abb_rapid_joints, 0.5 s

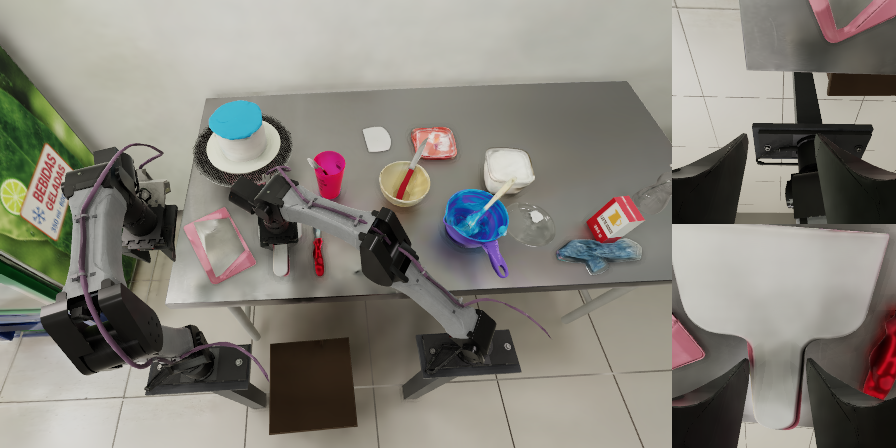R joints 58 148 141 -72 12 54, 283 131 47, 28 6 -96, 6 -100 -4, 43. L joints 16 79 75 -80 2 15, 201 371 180, 13 0 -99, 2 -100 0, 50. Camera -169 12 890, 51 -3 -86, -6 -100 0
T_ROB_R: MoveAbsJ [58.0,148.2,141.4,-71.5,12.1,53.6], vmax, fine, tool0;
T_ROB_R: g_MoveTo 42.7;
T_ROB_L: MoveAbsJ [16.2,78.5,75.1,-79.7,2.1,15.2], vmax, fine, tool0;
T_ROB_L: g_MoveTo 50.3;

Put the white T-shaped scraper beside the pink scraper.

T_ROB_R: MoveAbsJ [58.3,151.8,142.5,-71.3,15.0,53.7], vmax, fine, tool0;
T_ROB_R: g_MoveTo 0.0;
T_ROB_L: g_MoveTo 49.9;
